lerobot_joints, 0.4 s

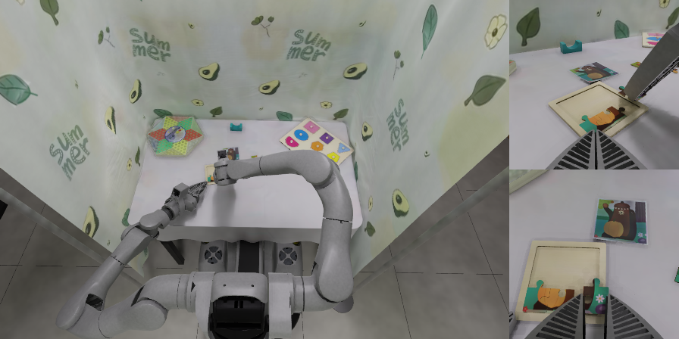R joints 32 -8 -121 -101 166 -3 -54, 557 108 39, 50 10 -86, 21 -98 1, 21. L joints 123 61 -20 -133 -59 25 -2, 520 202 19, 78 -46 -42, -50 -86 0, 0. Camera -153 -44 1177, 55 2 -84, 2 -100 -1
{"right_j1.pos": 31.7, "right_j2.pos": -7.6, "right_j3.pos": -120.8, "right_j4.pos": -100.6, "right_j5.pos": 166.5, "right_j6.pos": -2.7, "right_j7.pos": -54.5, "right_grip.pos": 18, "left_j1.pos": 122.7, "left_j2.pos": 61.4, "left_j3.pos": -20.4, "left_j4.pos": -133.0, "left_j5.pos": -58.8, "left_j6.pos": 24.9, "left_j7.pos": -1.9, "left_grip.pos": 0}

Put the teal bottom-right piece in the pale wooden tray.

{"right_j1.pos": 30.2, "right_j2.pos": -5.5, "right_j3.pos": -120.8, "right_j4.pos": -99.3, "right_j5.pos": 166.2, "right_j6.pos": -1.3, "right_j7.pos": -54.5, "right_grip.pos": 14, "left_j1.pos": 122.7, "left_j2.pos": 61.4, "left_j3.pos": -20.4, "left_j4.pos": -133.0, "left_j5.pos": -58.8, "left_j6.pos": 24.9, "left_j7.pos": -1.9, "left_grip.pos": 0}
